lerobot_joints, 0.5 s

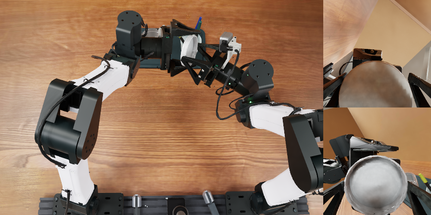R joints 11 98 35 67 -45 31, 384 -51 228, 56 83 4, 73 -47 -49, 84. L joints -19 115 70 32 70 -111, 397 -55 227, 0 -100 -7, 55 -5 83, 93. Camera 8 36 881, 32 0 -95, -1 -100 0
{"right_j1.pos": 11.1, "right_j2.pos": 97.7, "right_j3.pos": 34.5, "right_j4.pos": 66.9, "right_j5.pos": -44.6, "right_j6.pos": 31.1, "right_grip.pos": 90, "left_j1.pos": -18.7, "left_j2.pos": 115.0, "left_j3.pos": 69.8, "left_j4.pos": 32.2, "left_j5.pos": 70.5, "left_j6.pos": -111.2, "left_grip.pos": 100}

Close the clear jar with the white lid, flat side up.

{"right_j1.pos": 10.4, "right_j2.pos": 97.5, "right_j3.pos": 34.7, "right_j4.pos": 66.7, "right_j5.pos": -41.0, "right_j6.pos": 31.0, "right_grip.pos": 46, "left_j1.pos": -18.4, "left_j2.pos": 114.4, "left_j3.pos": 70.3, "left_j4.pos": 31.1, "left_j5.pos": 69.8, "left_j6.pos": -110.0, "left_grip.pos": 100}
